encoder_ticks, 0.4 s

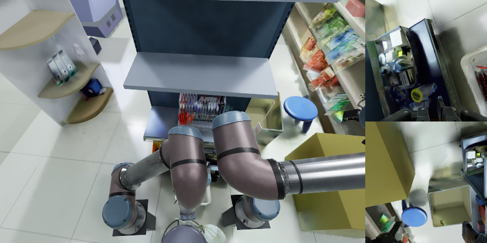R joints 0 -115 102 -89 -65 -63, 243 -661 432, 43 -21 -88, 42 91 -1, 87. L joints 3 -45 136 -193 -62 -146, 279 -116 -133, 48 -15 -87, -76 42 -49, 16. Camera -102 23 998, 57 -1 -82, -4 -100 -2
2042,738,3207,1031,1310,1334,87,2080,1537,3599,-146,1339,385,16

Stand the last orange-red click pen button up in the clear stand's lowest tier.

2042,738,3207,1031,1310,1334,88,2085,1562,3586,-146,1315,459,15
